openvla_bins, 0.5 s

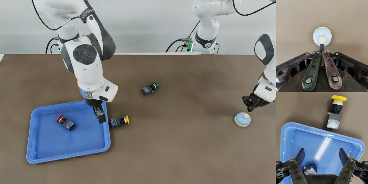R -167 94 905, -4 59 80, 43 74 -52, 80. L 476 71 921, -2 58 81, -100 4 -5, 0. Camera 874, 1 -59 -81

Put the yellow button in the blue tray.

168 142 148 129 144 142 230 128 128 128 128 128 128 1
